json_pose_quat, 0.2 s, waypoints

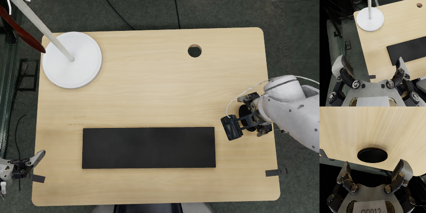R 433 -311 53, 0 0 -100, 95 32 0, 122. L 349 346 176, 77 -21 -60, -25 -97 3, 126. Camera 313 -27 873, 19 1 -98, -1 -100 -1
{"right": {"position": [0.433, -0.311, 0.053], "rotation": [0.001, 0.584, 0.812, 0.001], "gripper": 0.122}, "left": {"position": [0.349, 0.346, 0.176], "rotation": [0.067, 0.887, -0.105, 0.444], "gripper": 0.126}}

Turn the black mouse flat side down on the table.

{"right": {"position": [0.433, -0.310, 0.039], "rotation": [0.002, 0.582, 0.813, 0.002], "gripper": 0.120}}
